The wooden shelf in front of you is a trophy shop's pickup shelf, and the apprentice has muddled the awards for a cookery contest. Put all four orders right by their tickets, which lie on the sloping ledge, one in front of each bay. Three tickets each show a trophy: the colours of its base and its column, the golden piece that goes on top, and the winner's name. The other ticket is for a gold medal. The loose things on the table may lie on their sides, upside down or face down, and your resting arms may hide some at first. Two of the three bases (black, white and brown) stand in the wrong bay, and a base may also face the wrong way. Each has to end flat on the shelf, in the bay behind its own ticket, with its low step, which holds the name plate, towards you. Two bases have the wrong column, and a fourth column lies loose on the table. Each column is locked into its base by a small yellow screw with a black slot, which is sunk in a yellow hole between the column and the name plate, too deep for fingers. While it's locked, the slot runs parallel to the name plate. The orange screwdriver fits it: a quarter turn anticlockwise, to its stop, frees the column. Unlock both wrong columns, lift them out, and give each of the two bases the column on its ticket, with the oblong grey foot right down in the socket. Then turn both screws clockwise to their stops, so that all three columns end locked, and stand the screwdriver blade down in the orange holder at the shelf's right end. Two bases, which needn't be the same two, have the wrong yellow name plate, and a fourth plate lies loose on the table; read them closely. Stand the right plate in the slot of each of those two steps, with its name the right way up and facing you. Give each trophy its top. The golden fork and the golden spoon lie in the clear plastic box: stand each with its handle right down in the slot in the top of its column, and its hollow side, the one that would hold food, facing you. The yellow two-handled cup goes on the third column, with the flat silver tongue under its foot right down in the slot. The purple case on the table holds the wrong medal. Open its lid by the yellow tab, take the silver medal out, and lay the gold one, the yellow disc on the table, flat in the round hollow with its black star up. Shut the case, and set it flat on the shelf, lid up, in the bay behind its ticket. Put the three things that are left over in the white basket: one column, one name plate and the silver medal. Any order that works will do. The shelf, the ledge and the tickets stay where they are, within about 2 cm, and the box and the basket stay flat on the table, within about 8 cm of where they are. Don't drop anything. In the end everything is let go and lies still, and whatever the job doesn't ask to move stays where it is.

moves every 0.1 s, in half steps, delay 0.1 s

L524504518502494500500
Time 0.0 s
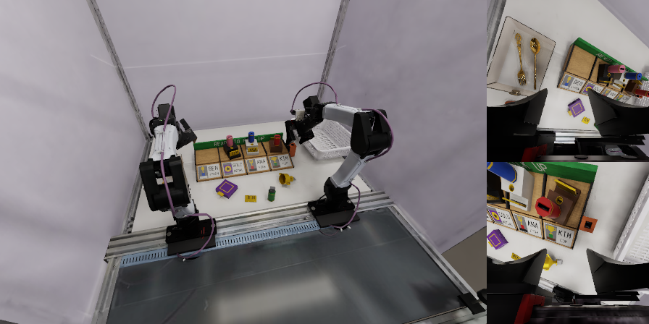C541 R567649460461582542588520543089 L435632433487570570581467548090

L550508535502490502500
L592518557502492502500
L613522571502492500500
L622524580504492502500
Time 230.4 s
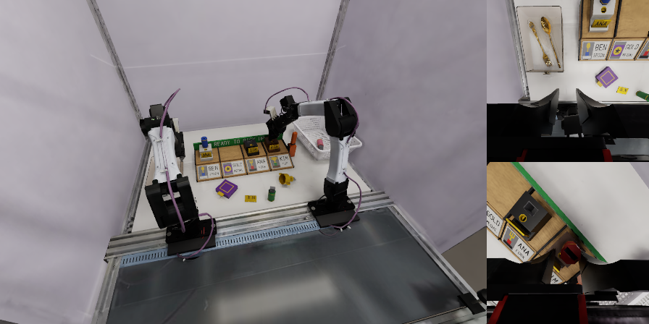C541 R541657485442573535553501585050 L434628407490581557598500518037

R498478522506508501500
R498474522506508501500
R498476522506508501500
R498476520506508501500
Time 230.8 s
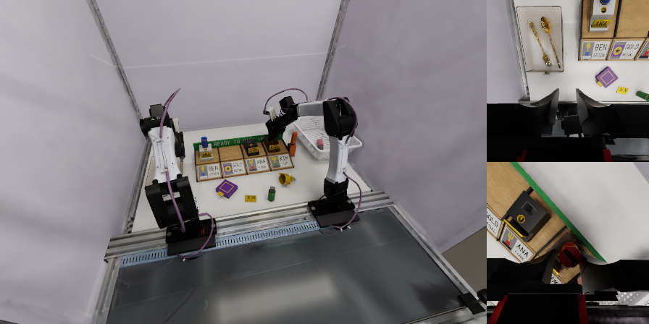C541 R540658486442573535553502585050 L434628407490581557598500518037

R500480516506506499500
R501490510
R502496504
hold
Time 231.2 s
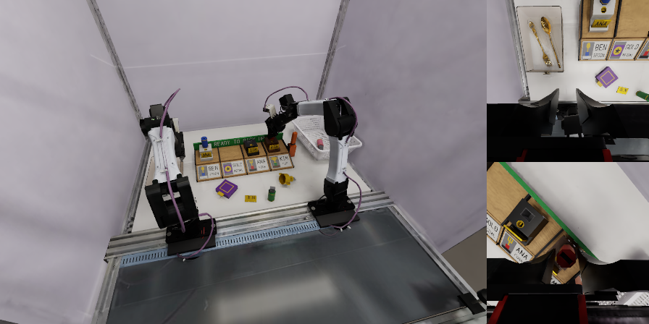C541 R540655488443572539555500583050 L434628407490581557598500518037

hold
hold
hold
R500500498498500500460
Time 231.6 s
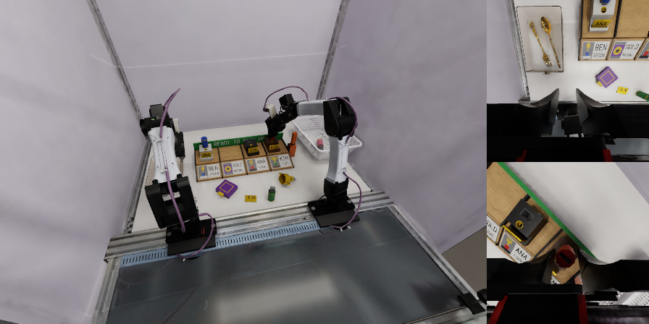C541 R540655488443572539556499583050 L434628407490581557598500518037

R500500498500500500460
R500500498498500500461
R502500500500500500469
R502500500500500500469
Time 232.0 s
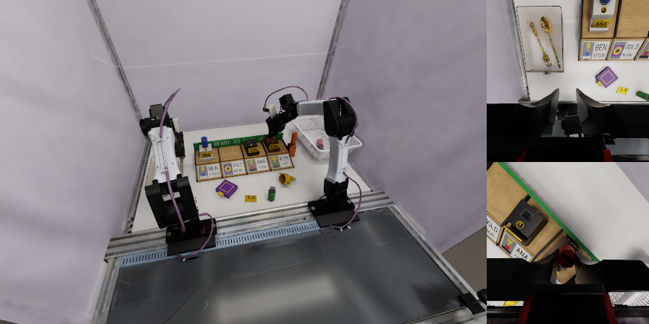C541 R540655488443572539556500583032 L434628407490581557598500518037

R502500500500500500469
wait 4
R502492502
R504484502
R504470502498500500490
R504458502
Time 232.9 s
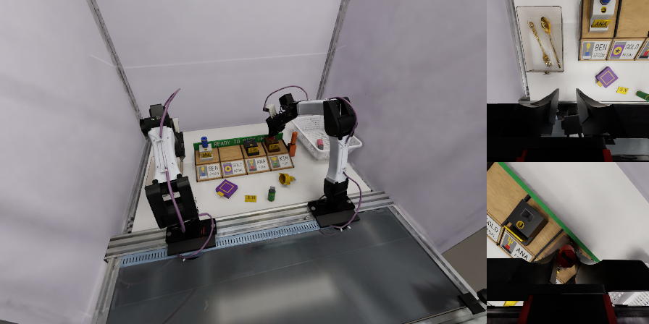C541 R540654488443572539556500583032 L434628407490581557598500518037

R502444500
R502436498
R502434498
R504438500
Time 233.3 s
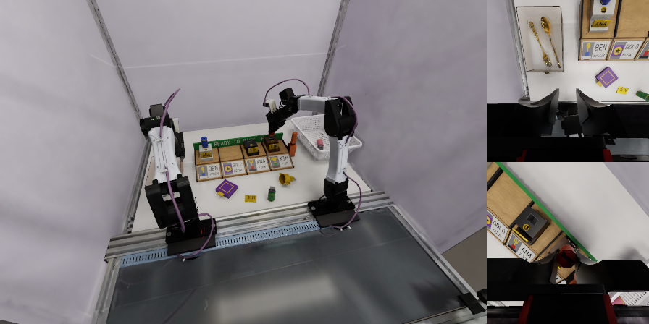C541 R540647489443572539556500583032 L434628407490581557598500518037

R505462493
R507482491
R507498489
R507500491
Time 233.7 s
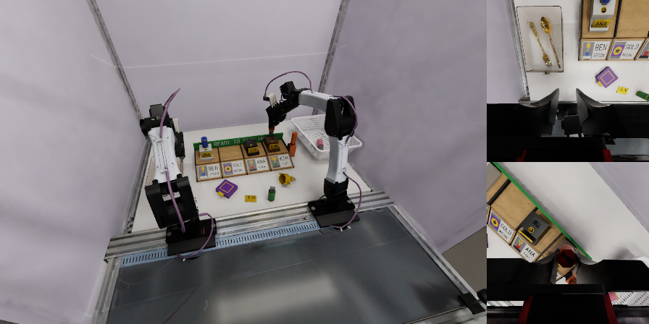C541 R539641490443572539556499583032 L434628407490581557598500518037

R504498496
R504496498
R502496498
R500494500
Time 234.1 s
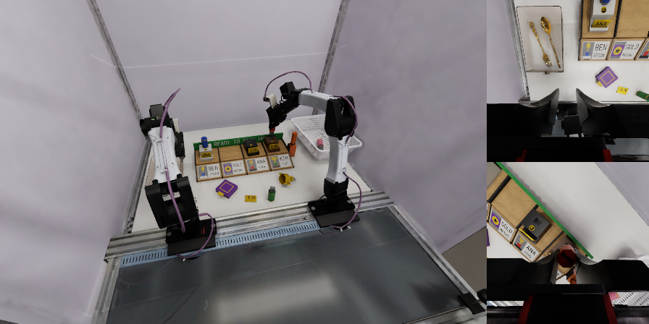C541 R540641489443573538556500583032 L434628407490581557598500518037

R500494500
R498494500
R498496500
hold
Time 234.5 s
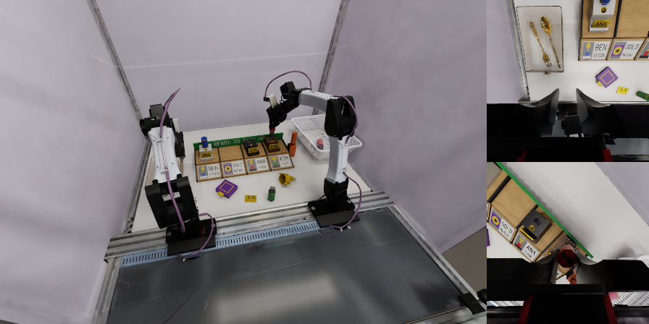C541 R540641489443573538556500583032 L434628407490581557598500518037

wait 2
R465496491
R430496483502500500490
R389498473504498500490
R358502464502496500490
R358508470504498500490
R374516482504500500490
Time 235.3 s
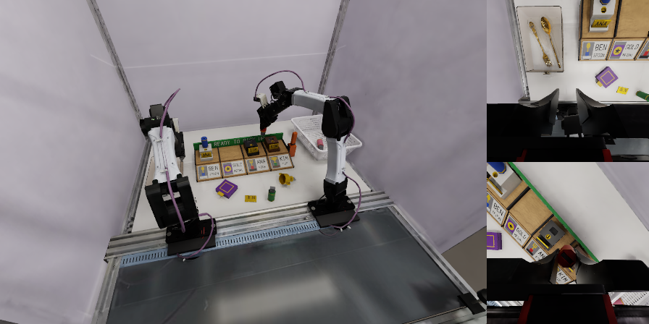C541 R524638483440572535550500586032 L434628407490581557598500518037

R413528496
R442536508504506500490
R473544513504508498490
R489548513502508498490
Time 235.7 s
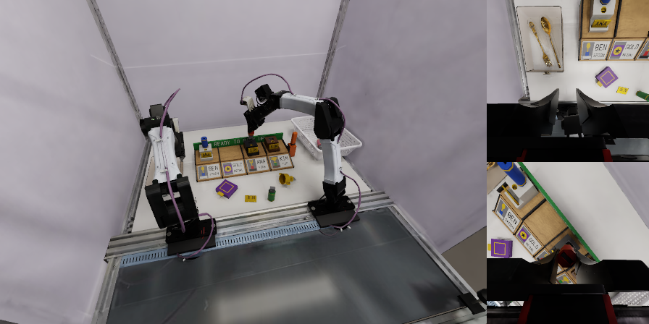C541 R509640479438571533548500588032 L434628407490581557598500518037

R495546511502508496490
R496546504497506494490
R498540502497506494490
R496538502499504494490
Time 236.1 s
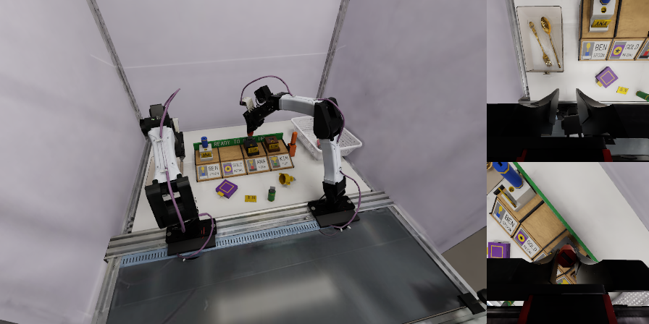C541 R509642480438571535549500587032 L434628407490581557598500518037

R496536502500504496490
R496536502499504494490
R498534500497504494490
R498526500
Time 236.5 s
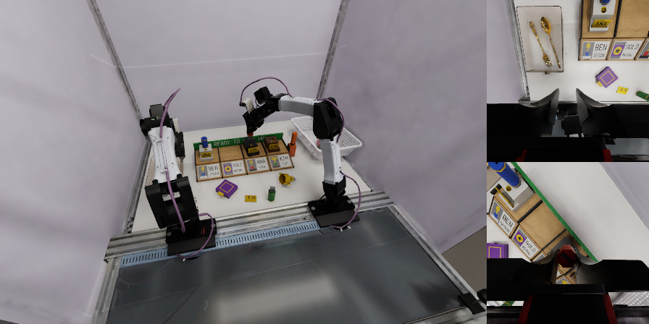C541 R509644480440571535549499587032 L434628407490581557598500518037

R500514500
hold
R500496502
R500496500
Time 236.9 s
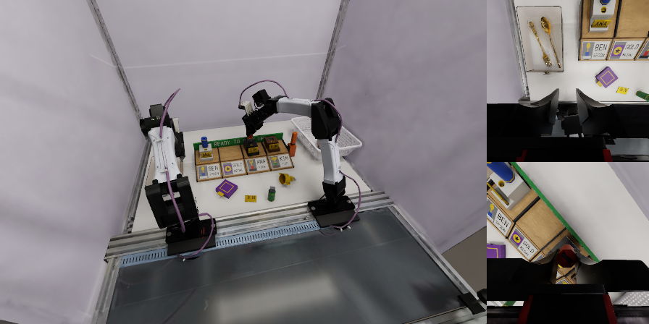C541 R509647480441573535550499586032 L434628407490581557598500518037

R502496498
R502496498
hold
R502496498
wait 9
R504502502500502502490
R508506503
R507510505
R503502510502504504490
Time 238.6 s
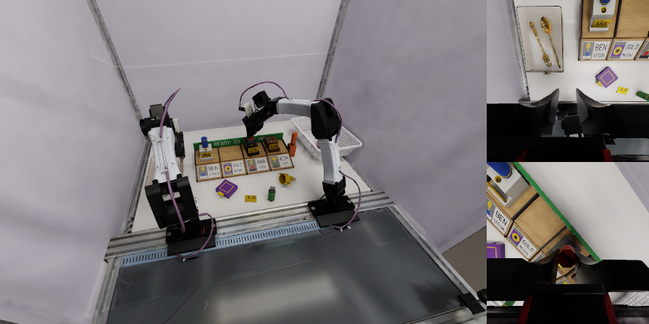C541 R509649480442574534550500586032 L434628407490581557598500518037

R501506508
R501512508
R503520506
R504526504
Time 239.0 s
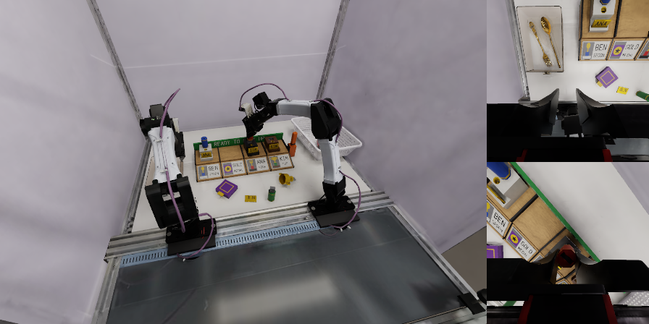C541 R509650480441572536551499586032 L434628407490581557598500518037

R502530504
R501530506
R501520506
R501514506
